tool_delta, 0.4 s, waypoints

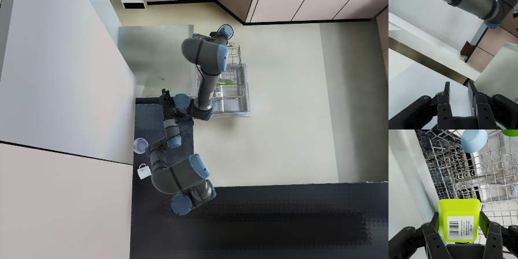R 70 1575 882, -45 89 -5, 87 43 -23, 64. L -164 1239 468, -18 1 98, 49 87 8, 32. Camera 2418, 0 98 20, 100 0 0

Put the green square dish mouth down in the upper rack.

R504666563480511485460 L500500500500500500501
